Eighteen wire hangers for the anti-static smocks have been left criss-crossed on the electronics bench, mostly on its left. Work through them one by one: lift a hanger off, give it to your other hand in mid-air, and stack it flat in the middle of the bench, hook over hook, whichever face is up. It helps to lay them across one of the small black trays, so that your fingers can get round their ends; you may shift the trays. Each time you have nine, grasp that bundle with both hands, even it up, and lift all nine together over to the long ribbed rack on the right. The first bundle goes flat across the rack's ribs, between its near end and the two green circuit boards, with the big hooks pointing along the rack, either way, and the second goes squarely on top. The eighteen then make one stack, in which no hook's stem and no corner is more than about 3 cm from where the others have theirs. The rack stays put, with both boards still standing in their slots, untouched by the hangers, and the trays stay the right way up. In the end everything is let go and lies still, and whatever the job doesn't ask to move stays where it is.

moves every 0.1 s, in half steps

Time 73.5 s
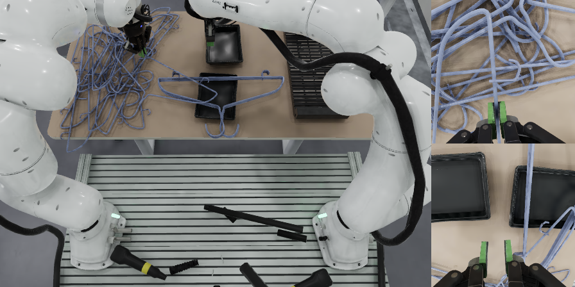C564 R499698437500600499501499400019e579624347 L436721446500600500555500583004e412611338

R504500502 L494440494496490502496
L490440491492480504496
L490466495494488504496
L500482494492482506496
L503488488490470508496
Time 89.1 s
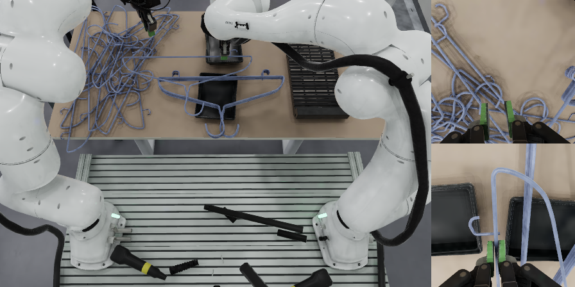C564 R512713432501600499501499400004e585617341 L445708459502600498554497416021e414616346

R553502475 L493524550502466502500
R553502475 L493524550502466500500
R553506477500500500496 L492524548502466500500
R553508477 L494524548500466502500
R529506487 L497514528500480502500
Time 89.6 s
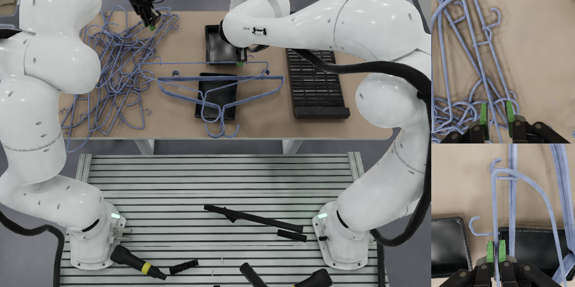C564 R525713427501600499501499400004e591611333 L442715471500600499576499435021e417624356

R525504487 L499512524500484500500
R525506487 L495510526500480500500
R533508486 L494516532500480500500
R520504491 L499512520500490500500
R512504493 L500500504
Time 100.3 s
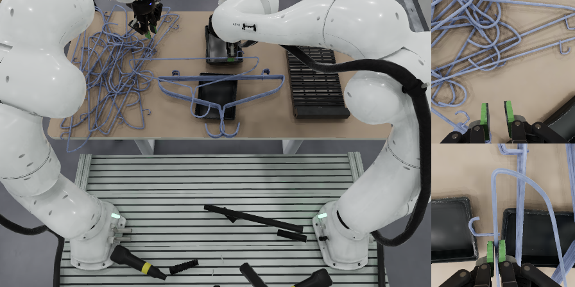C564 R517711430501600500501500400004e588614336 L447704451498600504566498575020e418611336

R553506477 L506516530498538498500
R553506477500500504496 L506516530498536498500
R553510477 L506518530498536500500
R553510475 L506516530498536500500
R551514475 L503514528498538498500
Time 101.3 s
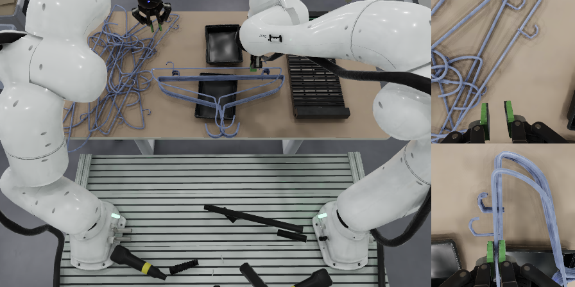C564 R536715422499600500501500400004e595607325 L449712466500600502599499515020e422621350

L505516528498536500500
L503518528498536500500
L502516530498536500500
L504518530498538500500
L505516526498536500500
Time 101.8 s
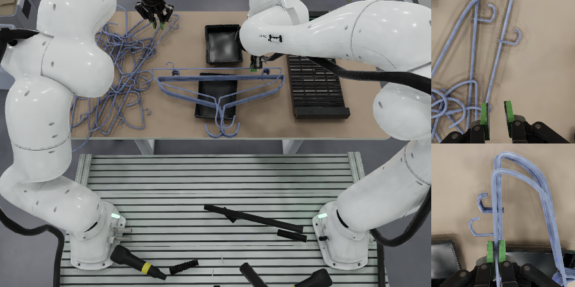C564 R536715422499600500500500400004e596607325 L450716473500600501598500481020e423627356

L503514524498530500500
L501510520498522500500
L501508516498516500500
L503508514500514500500
L501510514500516500500
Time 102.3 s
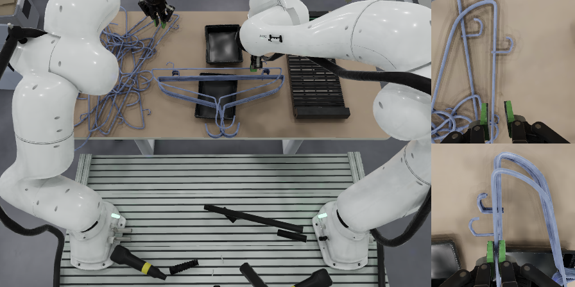C564 R536715422499600500501500400004e596607325 L451718477500600500593500463020e423631361

L501510514500516500500
L501510516498514500500
L501506510498508500500
L500502504
hold
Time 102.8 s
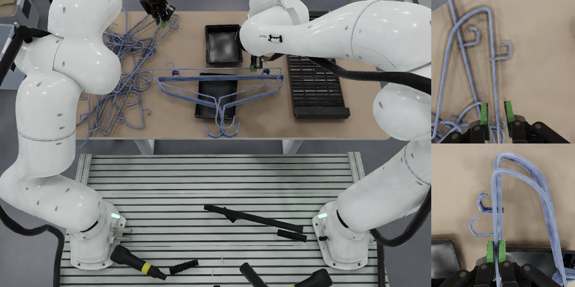C564 R536715422499600500501500400004e596607325 L451719479500600500590500456020e423634363

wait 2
R512512495 L498524500
R524522491 L498546500
R524526491 L500558502
R512522495 L502554502
R502516500 L500538502
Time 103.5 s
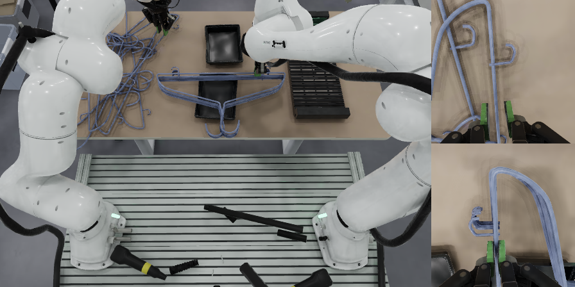C564 R540720420499600500501500400004e596607324 L451730479499600500590500456020e424636364

R500516502 L500532502
R500510502 L500522502
R500504502 L500518502
R500500502500500500515 L500510502
R500500502500500500515 L502506502
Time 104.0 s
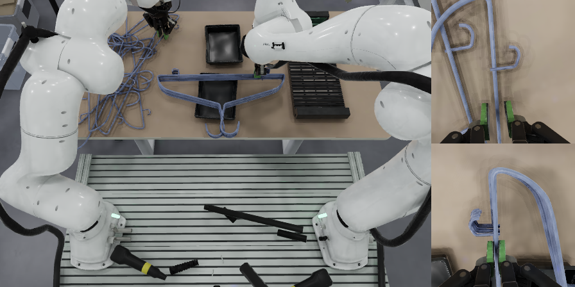C564 R540721420499600500501500400008e596607325 L451734479499600500590500456020e424637365

R500500502500500500515 L502502502500500498480
R500500502500500500507 L500502502500500498480
R500480500 L500502502500500498483
R498458500 L502502500500500500493
R482442505
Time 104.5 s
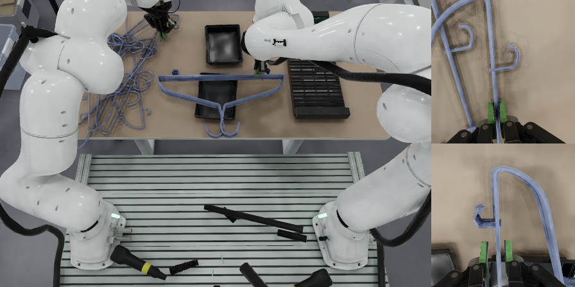C564 R539716421498600501501501400019e596607324 L451734479500600500590500456004e424637365

R466444510
R453466516 L498480502
R451482521 L498458502
R453490522 L496434502500494500496
R453488520500500496500 L492426504500486500496
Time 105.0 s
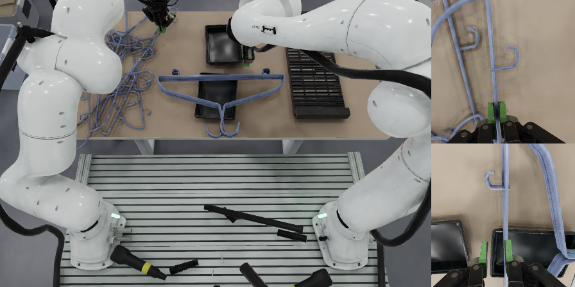C564 R527708425498600500501500400019e593609328 L451725480500600501591500459004e423635364

R469490514 L494450506498488500496
R465492516 L498470504498480500496
R459490520 L500480506500466500496
R447486523 L498478502500462500496
R447486521 L498480496500462498496
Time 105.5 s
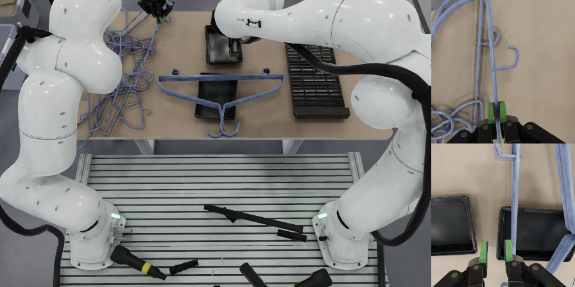C564 R516705429499600500501500400019e588613335 L450717481501600500599499484004e423635364

R449486523 L498490494500462498496
R449486523 L497494490502462500496
R449486523 L495494486500462500496
R449488523 L495492484502464500496
R449486523 L491492482502464500496
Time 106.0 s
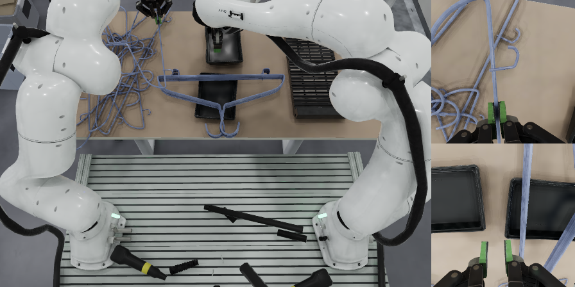C564 R503702434499600500501500400019e581619342 L449716479501600502598499520004e423632361

R447486523 L491494480502462500496
R471492515 L491494476500462500496
R492498506 L489492477500462500496
R506500502 L491492472502462500496
L490492468502462500496
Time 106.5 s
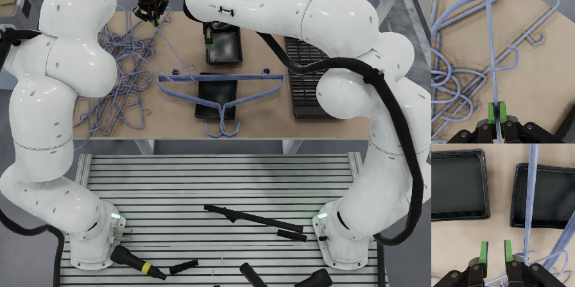C564 R497700437499600500501500400019e577624346 L446714474500600503585498553004e423626356

L488494465502462500496
L488494463502462500496
L488494461502462500496
L488494457502464500496
L488494455502464500496
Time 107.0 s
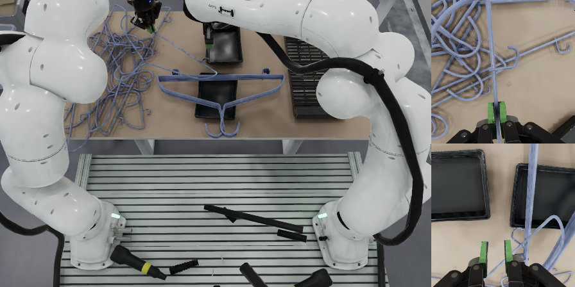C564 R498700437500600500501500400019e577624346 L443713464500600504561497579004e422619347

L490494452502462502496
L491494448502462502496
L493494446502462502496
L493494442502462500496
L493494442502462502496
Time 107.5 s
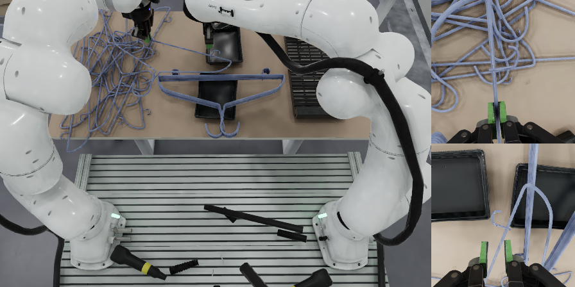C564 R498700437500600500501500400019e577624346 L442712451497600505529496595004e418612337

L495494446500466502496
L498496452500472502496
L498496462502478500496
L499498478502488500496
L499498480500492500496
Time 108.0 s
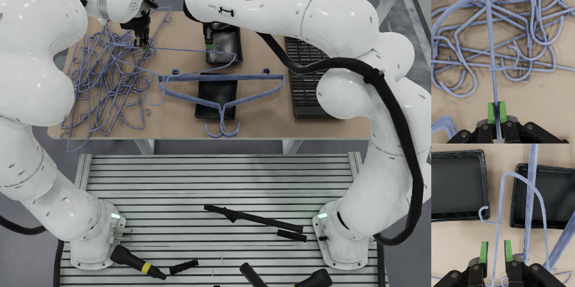C564 R498700437500600500501500400019e577624346 L442711442496600505510495599004e414608329

L499498482500490502496
L501496478500490502496
L501496480500492500496
L501498484500492500496
L501498482500492500496
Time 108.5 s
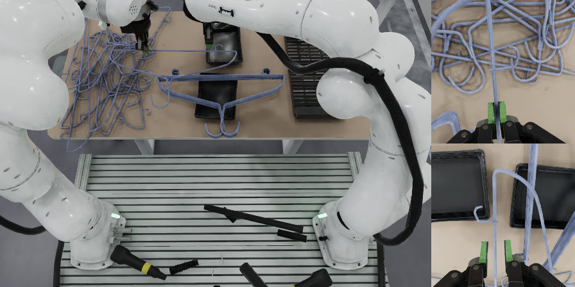C564 R498700437500600500501500400019e577624346 L442711438495600505501495600004e413607327

L503496482500492500496
L499498486
L498500494
hold
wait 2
R498520500
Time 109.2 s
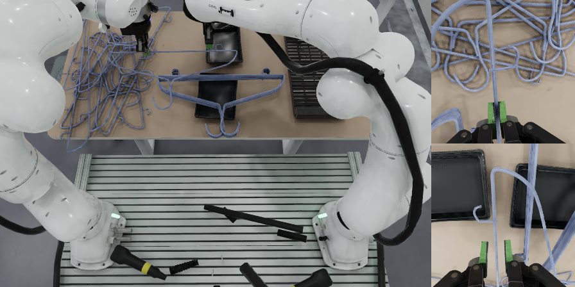C564 R498701437500600500501500400019e577624346 L442711437495600504499496600004e412606326

R494540502
R494546504
R496536504
R498522502
R500518502
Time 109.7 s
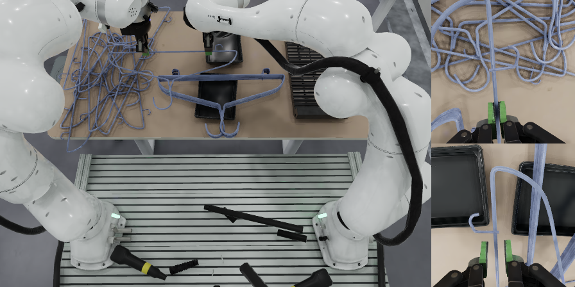C564 R497709437500600500501500400019e577625347 L442710436495600504499496600004e412606325

R500512502
R498504502
hold
hold
R500500502500500498480
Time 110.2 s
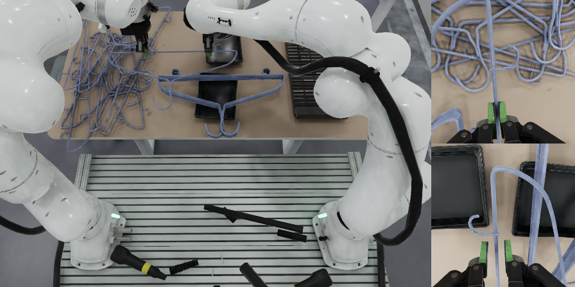C564 R497710437500600500501500400018e576625347 L442710436495600504499496600004e412606325

R500502502500500498480
R500502502500500498482
R500502502500500500492
R500500500 L502498500500500500516
L500498500500500500516
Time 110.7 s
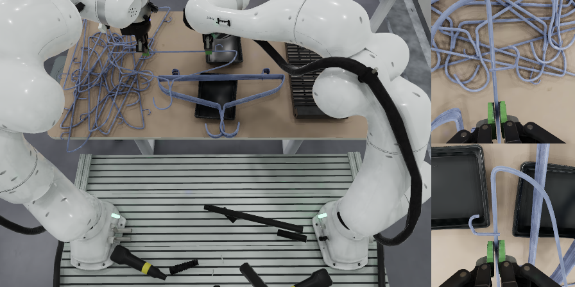C564 R497710437500600500501500400004e576626347 L442710436495600505499495600009e412606325

L501470490500500500515
L503442482500500500506
L503444484
L501474472
L502500462
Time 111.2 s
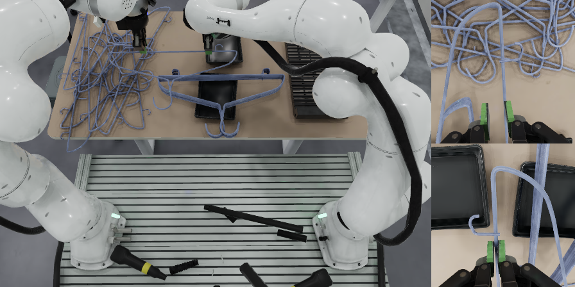C564 R497710437500600500501500400004e577625347 L443701431495600504499496600020e407604320

R522500491 L503498446
R545500484 L499494446
R561500477 L499502448
R557500475 L503502450
R551504475 L503498448
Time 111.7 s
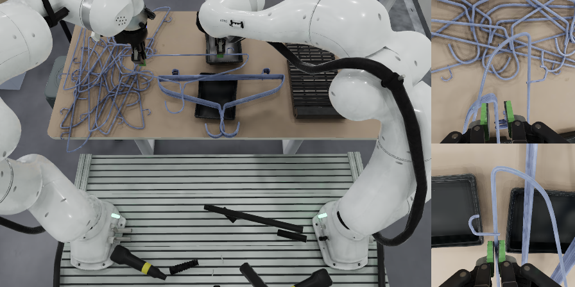C564 R508711433501600500501500400004e583618341 L443701418495600504499496600020e400602310

R553502475 L501498448
R557500477 L500500470
R555502475 L500502492
R553504475 L498500506
R553506475 L500500504
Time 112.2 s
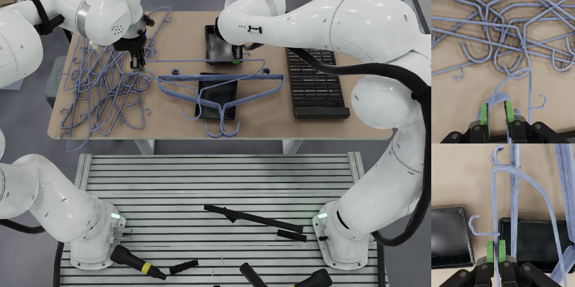C564 R522711427501600500501500400004e589612333 L443700412495600505498495600020e396602305

R531502486
R527504487
R527508487
R535508484
R520502491
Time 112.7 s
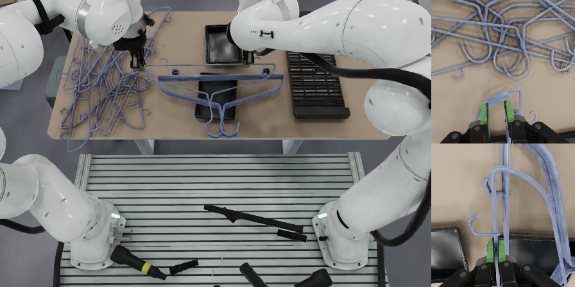C564 R530713424500600500501500400004e593609328 L443700412495600505499495600020e396602306

R512502491
R514504493
R520504493
R516504493
R514504491
